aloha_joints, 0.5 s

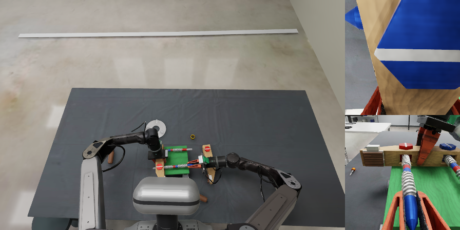R joints 8 127 -70 68 -30 -107, 347 -105 141, -4 98 -19, 100 4 1, 14. L joints -28 162 -81 -2 83 -82, 372 61 113, -25 -12 -96, 5 -99 12, 46. Camera 52 -24 1212, 50 1 -87, -1 -100 -2
[-0.493, 2.822, -1.418, -0.031, 1.441, -1.423, 0.47, 0.141, 2.209, -1.214, 1.189, -0.524, -1.870, 0.14]

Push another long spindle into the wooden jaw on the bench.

[-0.493, 2.813, -1.416, -0.035, 1.426, -1.414, 0.02, 0.170, 2.191, -1.174, 1.136, -0.505, -1.788, 0.00]
